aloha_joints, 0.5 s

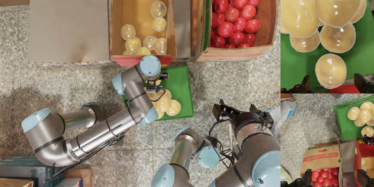R joints 59 -114 48 -49 -77 -28, 261 -226 514, 46 -1 -89, 0 100 -1, 87. L joints 39 -101 100 -89 -90 -55, 359 59 121, -1 0 -100, -7 100 0, 86. Camera 212 4 1205, 5 10 -99, 16 -98 -9
[0.678, -1.769, 1.749, -1.553, -1.578, -0.962, 0.98, 1.027, -1.987, 0.844, -0.849, -1.343, -0.492, 1.00]

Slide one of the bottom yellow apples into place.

[0.683, -1.769, 1.784, -1.588, -1.578, -0.968, 0.98, 1.027, -1.987, 0.844, -0.849, -1.343, -0.492, 1.00]
